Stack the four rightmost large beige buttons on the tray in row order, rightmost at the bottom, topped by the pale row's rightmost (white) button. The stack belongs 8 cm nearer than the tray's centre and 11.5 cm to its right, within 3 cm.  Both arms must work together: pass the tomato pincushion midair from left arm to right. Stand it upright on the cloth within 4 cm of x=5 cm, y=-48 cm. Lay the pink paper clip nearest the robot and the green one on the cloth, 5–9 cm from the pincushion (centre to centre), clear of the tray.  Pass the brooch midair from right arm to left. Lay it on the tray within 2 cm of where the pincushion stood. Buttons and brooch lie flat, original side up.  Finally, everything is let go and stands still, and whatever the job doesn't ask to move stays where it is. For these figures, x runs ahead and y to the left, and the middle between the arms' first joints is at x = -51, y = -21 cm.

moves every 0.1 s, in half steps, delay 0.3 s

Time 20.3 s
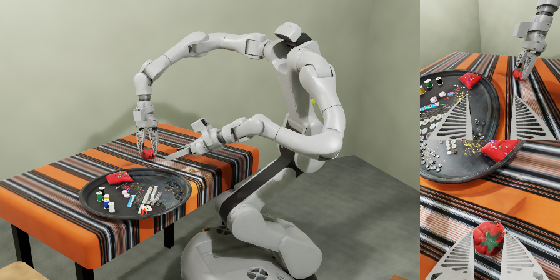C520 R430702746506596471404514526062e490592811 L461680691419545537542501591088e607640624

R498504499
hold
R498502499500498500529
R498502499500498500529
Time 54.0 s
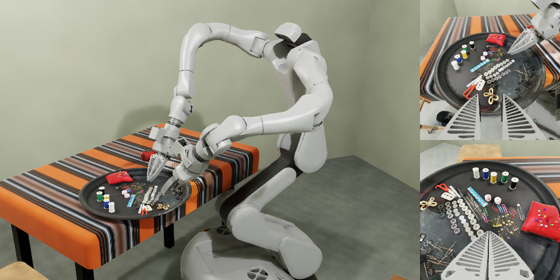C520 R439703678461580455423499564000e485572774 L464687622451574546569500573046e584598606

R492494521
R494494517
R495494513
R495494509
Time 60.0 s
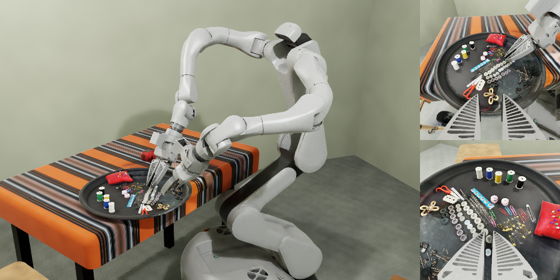C520 R440706669460580456426500567013e485578769 L464687622451574546569500573046e584598606

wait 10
R500500500499500502495
R500500500499500502495
R500500500500500500495
R500502500503500499495
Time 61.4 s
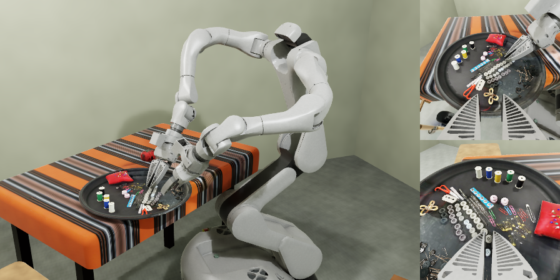C520 R440707669460580456426500567011e485579769 L464687622451574546569500573046e584598606

R500502500502500501495
hold
hold
hold
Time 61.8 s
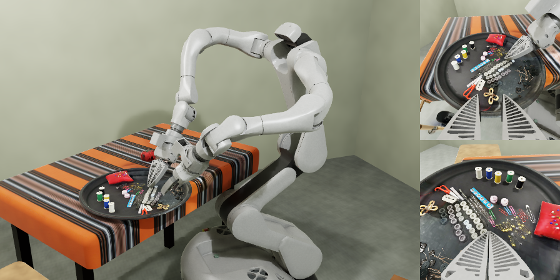C520 R440707669459580456426499567000e485579769 L464687622451574546569500573046e584598606

R502494501501500498508
R502488501
R500476506
R497464509
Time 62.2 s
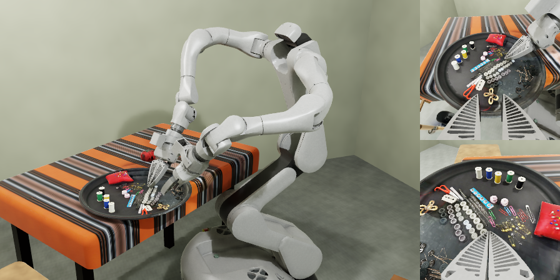C520 R440707669459580456426499567000e485578769 L464687622451574546569500573046e584598606

R490470533
R486484550
R484490543
R486490533
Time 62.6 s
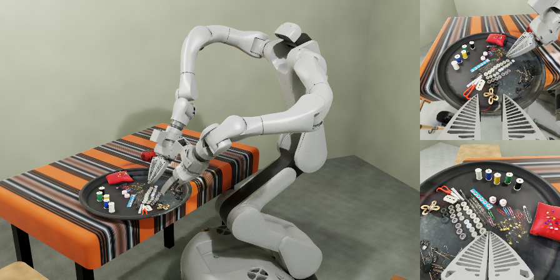C520 R441703672460581456426499567000e485575772 L464687622451574546569501573046e584598606

R486492531
R487492529
R490490522
R491492518
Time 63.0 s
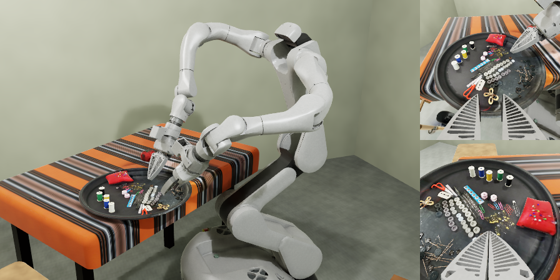C520 R439703681460581457426499567000e485572777 L464687622451574546569501573046e584598606

R493494514
R493494508
R493496506
R493500506
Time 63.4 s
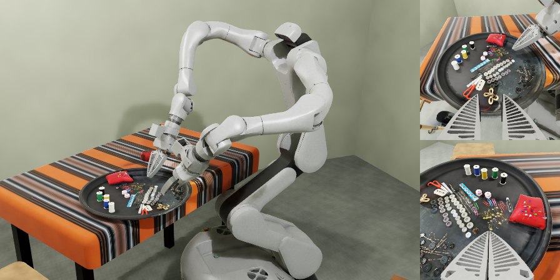C520 R438703685460581457426499567000e485571780 L464687622451574546569501573046e584598606

R495502507
R495504507
R498504506
R499502504e498510512
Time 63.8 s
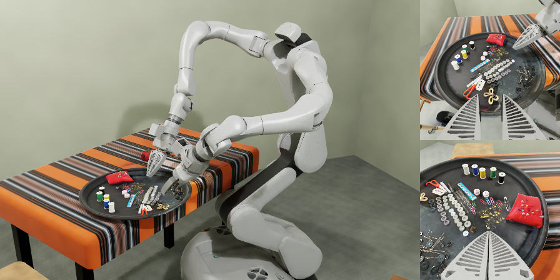C520 R437703687459580457426499567000e485571781 L464687622451574546569501573046e584598606

Re498508510
hold
hold
R500498496
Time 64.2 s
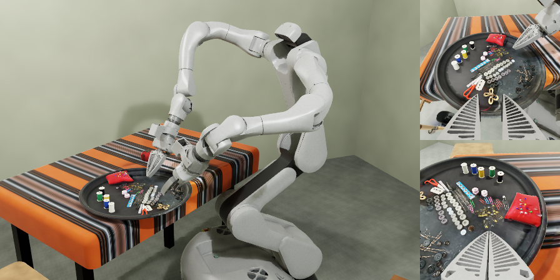C520 R437704688459580456426499567000e485572783 L464687622451574546569501573046e584598606

R500498496
R499498497
R497496497
R497496497
R497496497
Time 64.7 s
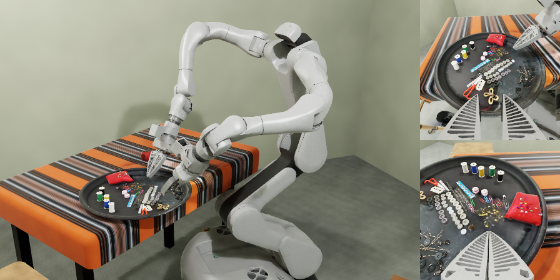C520 R437704688460580456426499567000e485572783 L464687622451574546569501573046e584598606

R497496497
R497496497
R496496499
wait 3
R499492497
R499484497
R502480488498502499514
R507482481498502499514
R513490460500504500510
R516498444
R516506446500504500500
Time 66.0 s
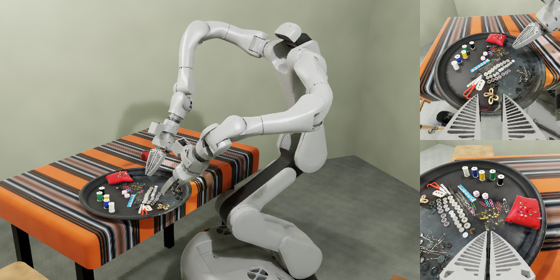C520 R437700685459580456426500568012e485571782 L464687622451574546569501573047e584598606

R514512462
R512510466
R509508471
R510508478501504498500
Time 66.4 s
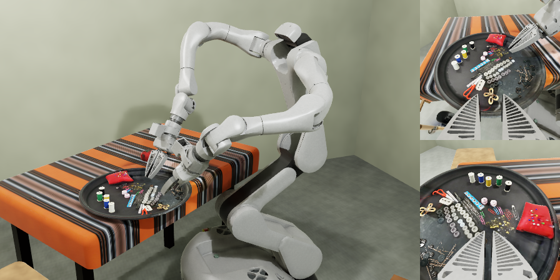C520 R439700675458580457428499569013e485573776 L464687622451574546569501573047e584598606

R508508484
R505508491
R504512500
R504514500
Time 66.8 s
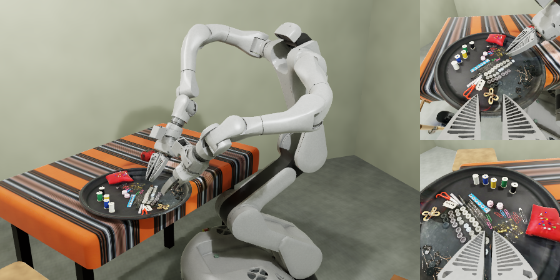C520 R440700670457580457429500570013e485575772 L464687622451574546569501573047e584598606

R503514499
R501514498
R503514499
R503512499
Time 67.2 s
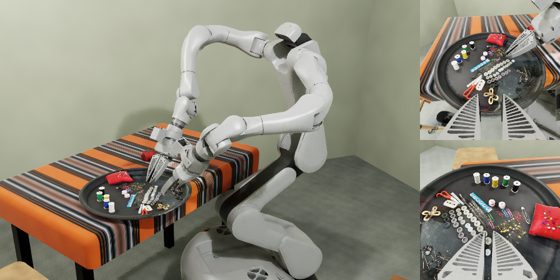C520 R440702670458580457429500570013e485576771 L464687622451574546569501573047e584598606

R500508500
R500504500
hold
hold
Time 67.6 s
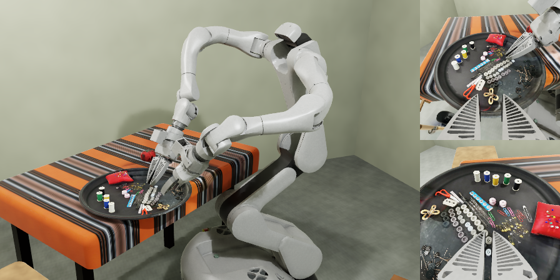C520 R441704669458580457429500570013e485578770 L464687622451574546569501573047e584598606

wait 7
R501506503
R501510503
R501510503
R497506501
R497504501
R497504501
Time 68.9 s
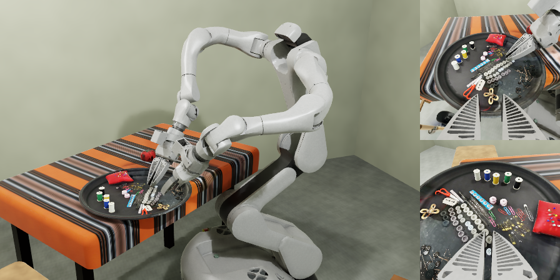C520 R441705669458580457429500571013e485579770 L464687622451574546569501573047e584598606

R498504499
R498504499
hold
hold
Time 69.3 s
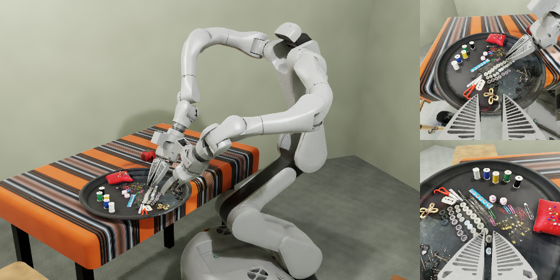C520 R441706670458580458429500571013e485579770 L464687622451574546569501573047e584598606

R498502499
hold
hold
R498500499
R498502499
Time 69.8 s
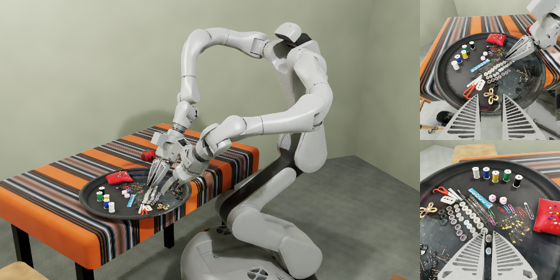C520 R441707670458580458430500571013e485580769 L464687622451574546569501573047e584598606

hold
hold
hold
hold
hold
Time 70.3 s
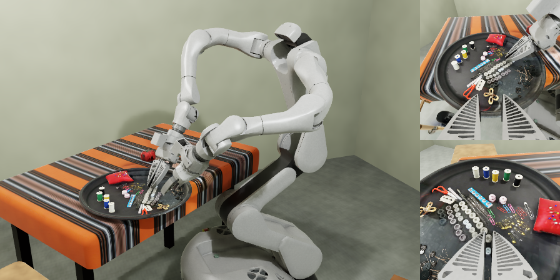C520 R441707669458580457429500571013e485580769 L464687622451574546569501573047e584598606

hold
hold
hold
hold
hold
R500502500
hold
hold
hold
hold
hold
hold
R500502500
hold
hold
hold
hold
hold
R500502500
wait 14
R502500501
R502500501502500501495
R502500501502500501495
R501500503500500500495
R502500501500500500495
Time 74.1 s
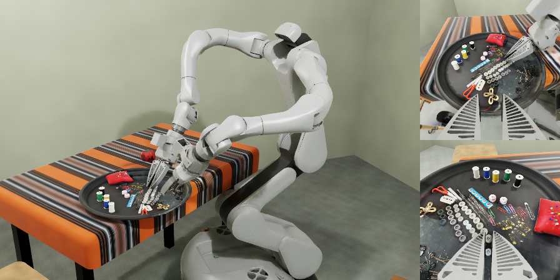C520 R441707669457580457429500571012e485581769 L464687622451574546569501573047e584598606

R502500501501500498495
R502500501501500498508
R502494501
R503488503
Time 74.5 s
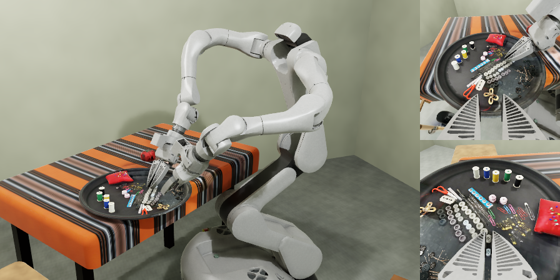C520 R440707669457580457429500570011e485581769 L464687622451574546569501573047e584598606

R502476507
R498464510
R489472534
R485484552
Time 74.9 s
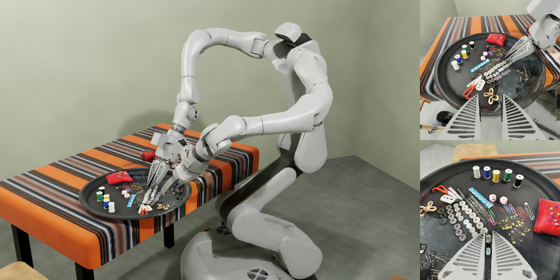C520 R441706670458580458428499570011e485579770 L464687622451574546569501573047e584598606

R485490541
R487488529
R489490530
R489492530
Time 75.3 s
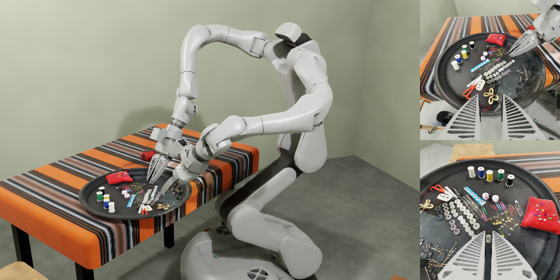C520 R439704678458581458429500570011e485575775 L464687622451574546569501573047e584598606

R492492523
R494492517
R495492513
R495492507
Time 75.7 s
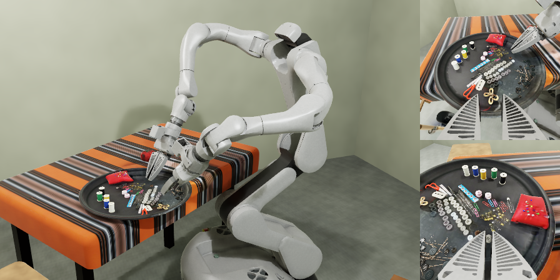C520 R438703684458581458429500570011e485573779 L464687622451574546569501573047e584598606

R495496507
R496498505
R495500507
R498502506
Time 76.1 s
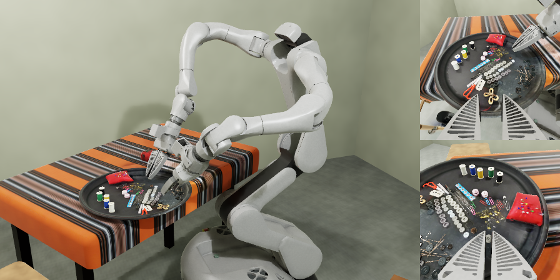C520 R437703686458580458429500570011e485573781 L464687622451574546569501573047e584598606

R498502506
hold
hold
hold
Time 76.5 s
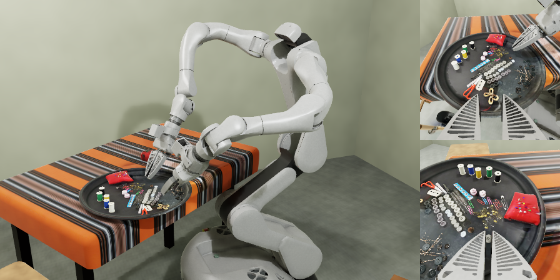C520 R436704687458580458429499570011e485573782 L464687622451574546569501573047e584598606

hold
R502502501
R502506501
R502510501
R502510501
R497508501
R497506501
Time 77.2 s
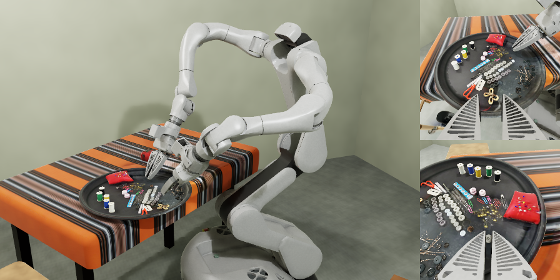C520 R437705688458580458429500570011e485573783 L464687622451574546569501573047e584598606

R496504499
R496502499
R496500499499500502514
R498500499499500502511
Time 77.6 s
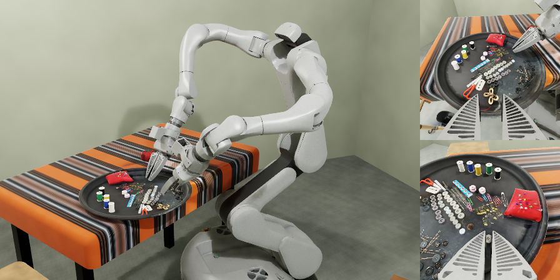C520 R437706688458580458429500571011e484575782 L464687622451574546569501573047e584598606

R500500500500500500507
hold
hold
hold
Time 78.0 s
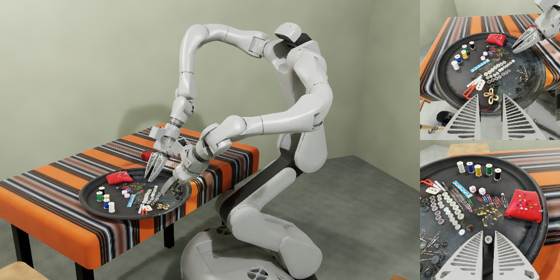C520 R437706688458580457429500570021e484575782 L464687622451574546569501573047e584598606

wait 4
R498492499
R498484499
R500474496
R503468492500496500500
R507476464500482500495
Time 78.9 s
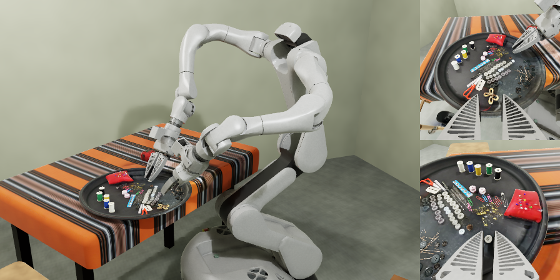C520 R437705688458580458429500570021e485574782 L464687622451574546569501573047e584598606

R509488441500470500495
R507494428499464502495
R509498431499466502500
R509502448500476500500
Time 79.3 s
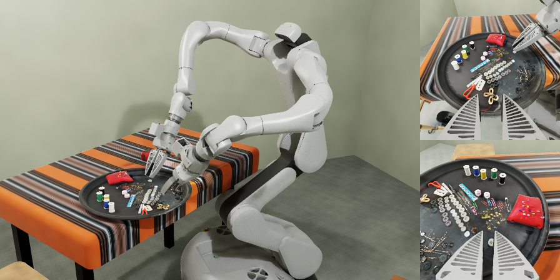C520 R438701683463580453422500562016e485571781 L464687622451574546569501573047e584598606

R509502459500480500500
R510502461500480500500
R507502464501482503500
R507504470501486503500
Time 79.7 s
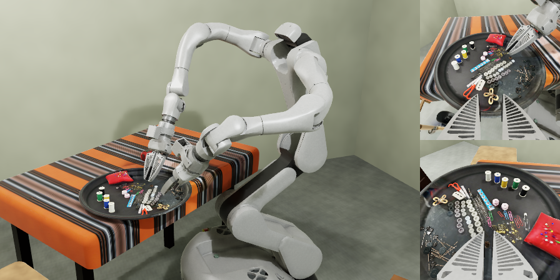C520 R439701672472580447412500547016e485573776 L464687622451574546569501573047e584598606

R507504475500488500500
R506502483500492500500
R504506489
R505510491500496500500
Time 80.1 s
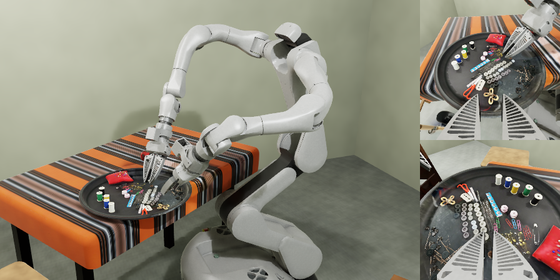C520 R439701667477580445407499538016e485574772 L464687622451574546569501573047e584598606

R505512491
R505512491
R507512492500496500500
R507510494
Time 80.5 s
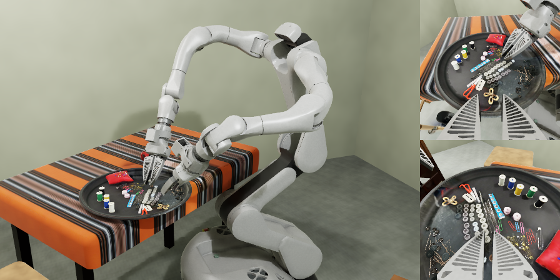C520 R439702665478580444407499536016e485576771 L464687622451574546569501573047e584598606

R504506495
R503504497
R503502497
R503502497
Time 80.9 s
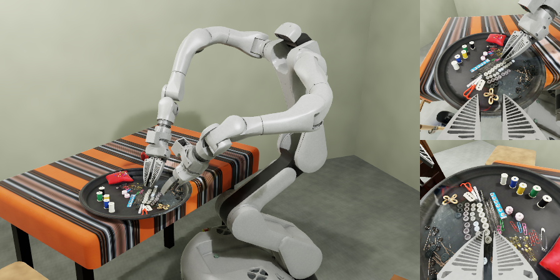C520 R440704665479580444406499535016e485577770 L464687622451574546569501573047e584598606

R503502497
R503502497
hold
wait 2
R499502497
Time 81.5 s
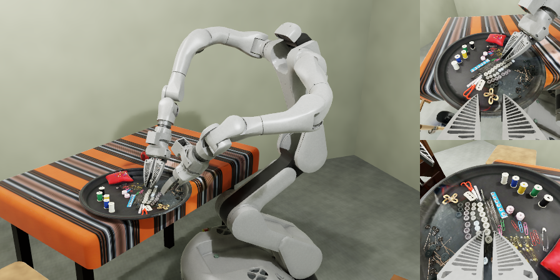C520 R440704664479580444406499534016e485578770 L464687622451574546569501573047e584598606

R498508499
R500508500
R502508501
R502506501
R502506501
R499504502
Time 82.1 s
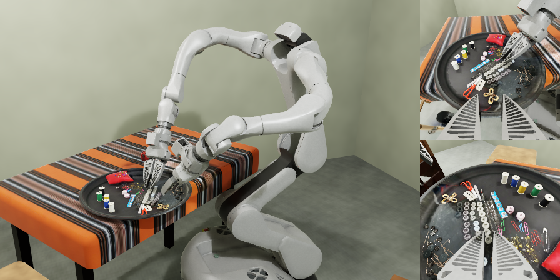C520 R440706664479580444406499534016e485579770 L464687622451574546569501573047e584598606

R499504502
R499504502
R499504502
R499504502
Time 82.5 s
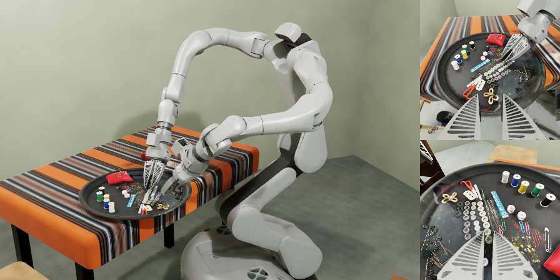C520 R440706664479580444406499534016e485580770 L464687622451574546569501573047e584598606

R499504502
R499504502
R499504502
hold
hold
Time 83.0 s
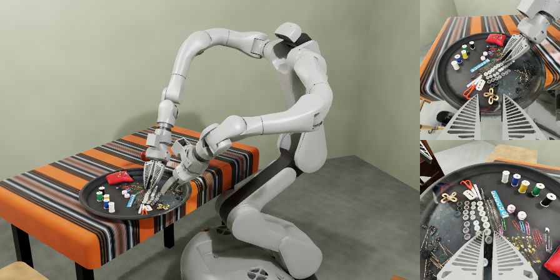C520 R440707664479580444406499534016e485580770 L464687622451574546569501573047e584598606

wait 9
R500500500500500500495
R500500500500500500495
R500500500500500500495
R500500500500500500495
R500500500500500500495
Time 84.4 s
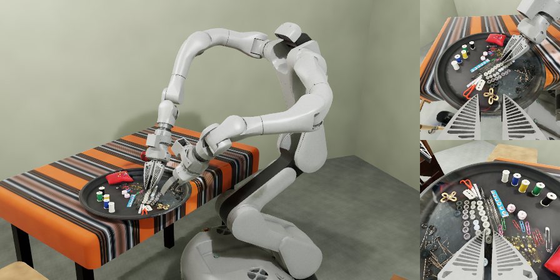C520 R440707664479580444406499534011e485580770 L464687622451574546569501573047e584598606

R500500500500500500495
R500494500500500500508
R500488500
R500474506
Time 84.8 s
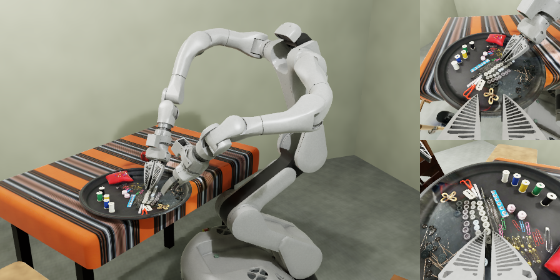C520 R440707664479580444406499534010e485580770 L464687622451574546569501573047e584598606

R498462510
R491470537
R486484556
R488492545
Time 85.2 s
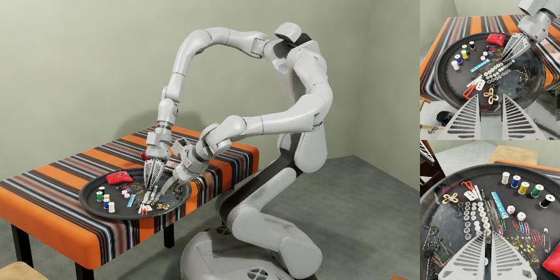C520 R440703665479580444406499534010e485577772 L464687622451574546569501573047e584598606

R490490533
R491494535
R491496535
R494494528e498502533
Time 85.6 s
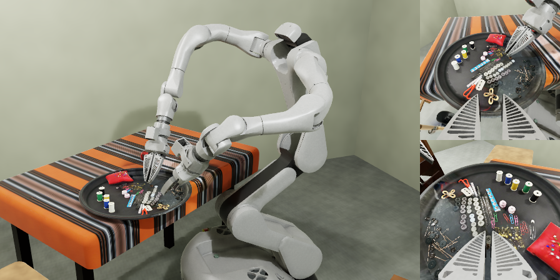C520 R438702673479580444406499534010e485574777 L464687622451574546569501573047e584598606

R494494521e499506532
R496496518
R500500513
R501500509
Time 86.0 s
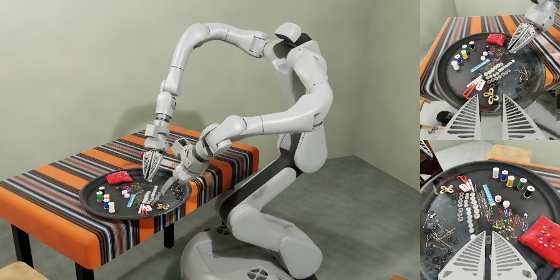C520 R436701680479580444406499534010e485573782 L464687622451574546569501573047e584598606

R499502508
R499504508
R499506508e498512516
R500506511e499514519
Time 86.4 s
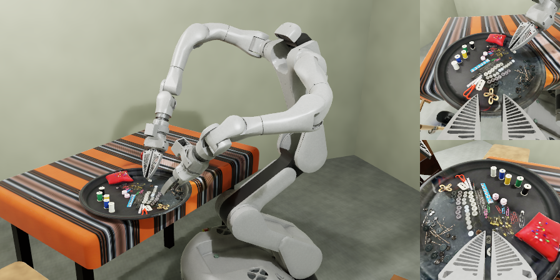C520 R436702682479580444406499534010e485574784 L464687622451574546569501573047e584598606

R500504506
hold
R501498496
R501498496
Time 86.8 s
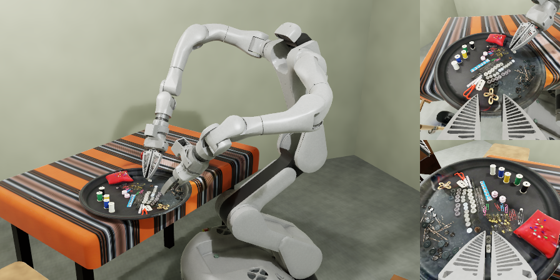C520 R436703684479580444406499534010e484575786 L464687622451574546569501573047e584598606

R501498496
R501496496
R501496496
R501496496
R501496496
R501496496
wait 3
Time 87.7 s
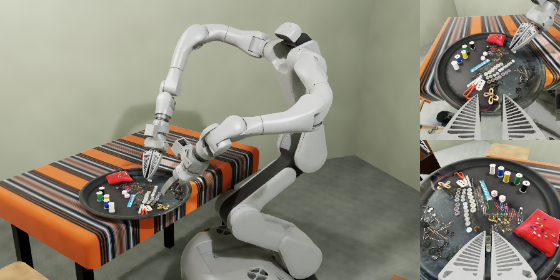C520 R436703684479580444406499534010e484575787 L464687622451574546569501573047e584598606

R500498504
R502500511
R503502516
R501506515
R501506513
R500508511
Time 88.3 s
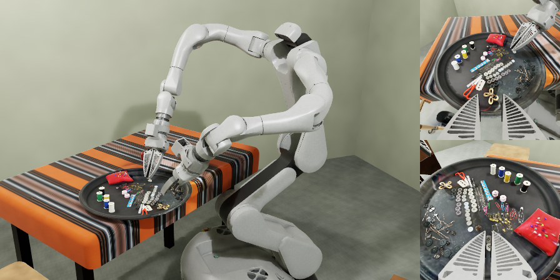C520 R437703685479580444406499534010e485575788 L464687622451574546569501573047e584598606

R498510510e500514513
R499510508e500514513
R500510506
R500508504
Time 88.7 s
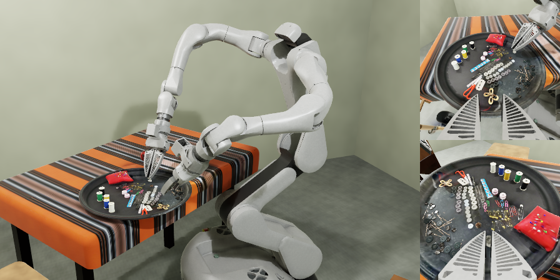C520 R437703686479580444406499534010e485575789 L464687622451574546569501573047e584598606

R500506500
R500504500
R497504501
hold
